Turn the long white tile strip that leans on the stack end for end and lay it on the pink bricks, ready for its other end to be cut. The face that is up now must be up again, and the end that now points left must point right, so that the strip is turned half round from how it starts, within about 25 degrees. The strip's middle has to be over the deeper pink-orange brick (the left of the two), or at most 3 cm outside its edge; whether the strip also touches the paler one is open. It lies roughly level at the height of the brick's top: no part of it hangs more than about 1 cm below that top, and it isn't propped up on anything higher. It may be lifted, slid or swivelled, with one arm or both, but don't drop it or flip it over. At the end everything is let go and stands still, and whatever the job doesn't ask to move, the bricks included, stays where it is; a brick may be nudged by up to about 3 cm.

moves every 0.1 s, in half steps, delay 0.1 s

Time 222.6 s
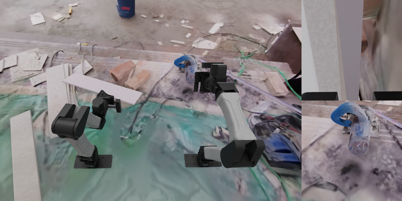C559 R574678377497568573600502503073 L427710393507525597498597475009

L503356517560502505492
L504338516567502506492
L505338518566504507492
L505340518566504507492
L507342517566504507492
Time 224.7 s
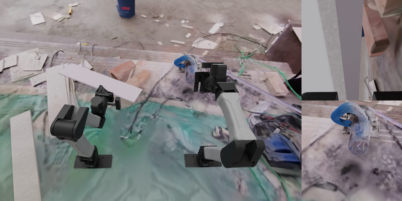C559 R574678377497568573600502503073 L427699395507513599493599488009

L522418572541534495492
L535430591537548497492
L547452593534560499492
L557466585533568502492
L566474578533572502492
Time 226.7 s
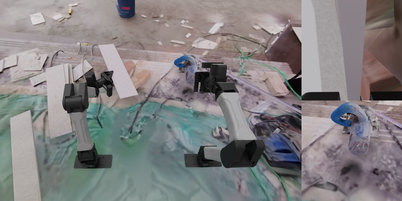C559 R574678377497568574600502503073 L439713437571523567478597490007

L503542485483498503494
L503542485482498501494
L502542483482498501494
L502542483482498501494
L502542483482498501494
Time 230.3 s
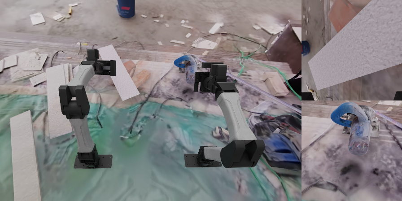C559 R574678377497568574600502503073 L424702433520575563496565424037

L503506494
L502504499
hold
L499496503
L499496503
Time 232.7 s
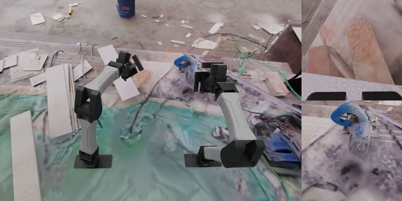C559 R574678377497568574600502503073 L468704417524579556553538424000

L615536447467426454500
L609540449468430458500
L569550464471444473500
L535558481476458486500
L500564488478470498500
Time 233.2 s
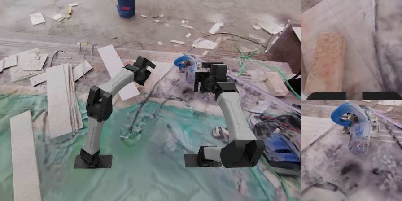C559 R574678377497568574600502503073 L492712407524583550581511443000

L483564494480478504500
L464540485482480508500
L449518478483482510500
L429500464484480513500
L413496450482480517500
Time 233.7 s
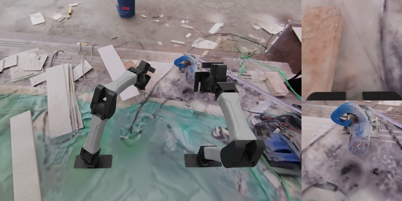C559 R574678377497568574600502503073 L489723403516589542586508450000

L393490436478476519500
L376484429478472522500
L353488433476466523500
L341490437476462523500
L335494450478458519500
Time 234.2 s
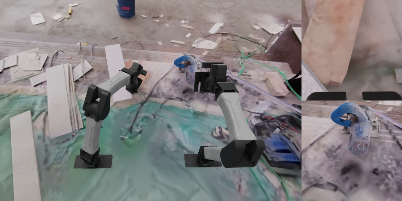C559 R574678377497568574600502503073 L473723394505594533591509459000

L335494464482456517500
L335496480489456513500
L342498492492456511500
L349500504497458506500
L353502516501460502500
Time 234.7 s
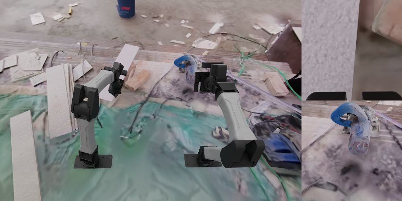C559 R574678377497568574600502503073 L445724389493597522598511482000

L363502529506462499500
L367502540510464497500
L376504557516470496500
L385502573520474496500
L393502592527478494500
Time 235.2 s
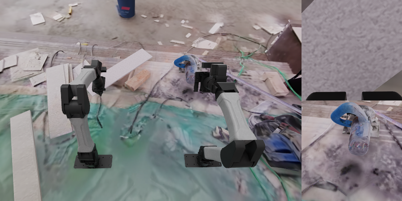C559 R574678377497568574600502503073 L420725393491597522600507507000

L401500601531482494500
L413500610534486495500
L419500618537488497500
L430498626540490498500
L438494631545492498500
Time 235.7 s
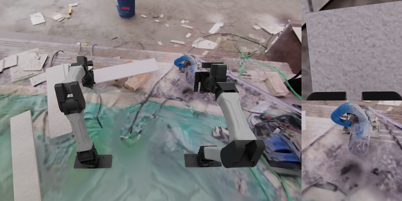C559 R574678377497568574600502503073 L404727409491593536598502519000

L448492632546496500500
L458488631547496499500
L469486625547498501500
L476484617545498502500
L481482605542498502500
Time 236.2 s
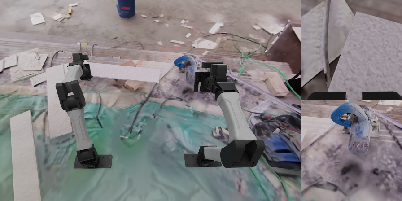C559 R574678377497568574600502503073 L395729430489582556598498521000

L486478597539500501500
L490478588537500500500
L493476582537500500500
L495476569532498500500
L496478559527498499500
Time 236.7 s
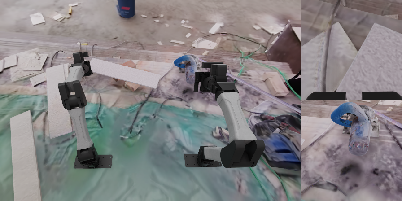C559 R574678377497568574600502503073 L393729441487573567598498521000

L499480547521498497500
L500482537517500497500
L501480531514500497500
L502480529514500497500
L501482527512500498500
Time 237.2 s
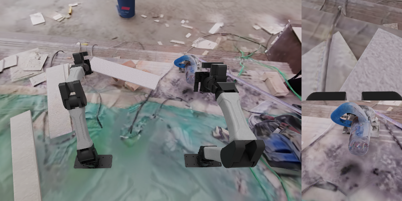C559 R574678377497568574600502503073 L393729444487569571598497521000

L501482527511500496500
L501482522510500497500
L503484517508500498500
L502488508
L502490503
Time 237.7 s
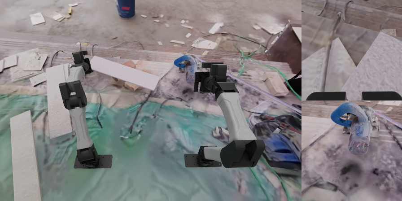C559 R574678377497568574600502503073 L393728447487566574598496522000

L502492503
L501494502
L501494502
L503494501
L501494502
L501494502
L501494502
hold
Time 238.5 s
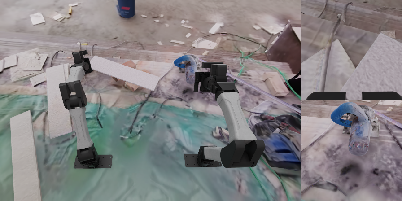C559 R574678377497568574600502503073 L393727448487565575598495521000

hold
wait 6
L497488465500500500540
L495474434500500500540
L499440400500500500534
L496398390503500501512
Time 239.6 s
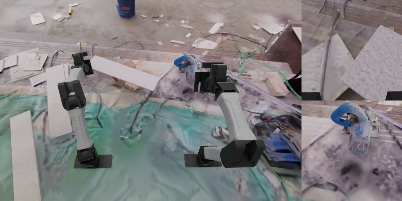C559 R574678377497568574600502503073 L394728442489567573598494521036

L494358398507498505500
L494346403507498505500
L498378410
L502428409492500502500
L502494426483500498500
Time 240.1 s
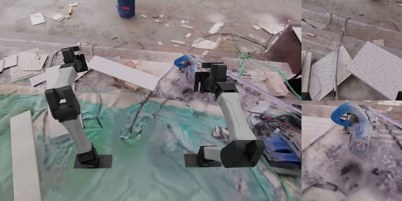C559 R574678377497568574600502503073 L395696428487558581598493520040

L498542439476500498500
L496560452474498498500
L495556457477498499500
L493550463481498499500
L492546465481498499500
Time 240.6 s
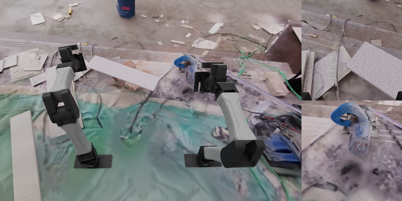C559 R574678377497568574600502503073 L396693424488559580598493520040

L492538470484498500500
L492518482491498500500
L496506493
hold
hold
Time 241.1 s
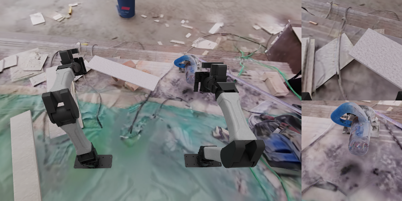C559 R574678377497568574600502503073 L396699419489565575598494520040

L499494503
L499494503
L499494503
L499494503
L499496503
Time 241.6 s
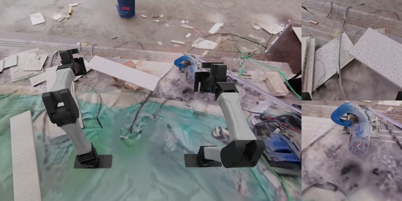C559 R574678377497568574600502503073 L396699419488566575598494521040

L499496503
L501496502
L499494503
L499496503
L499496503
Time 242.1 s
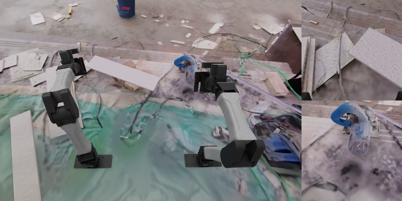C559 R574678377497568574600502503073 L396699419488566575598494521040

L501496502
L499496503
L499496503
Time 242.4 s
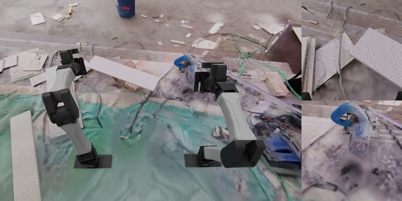C559 R574678377497568574600502503073 L396699419488566575598494521040

L499496503
L501496502
done
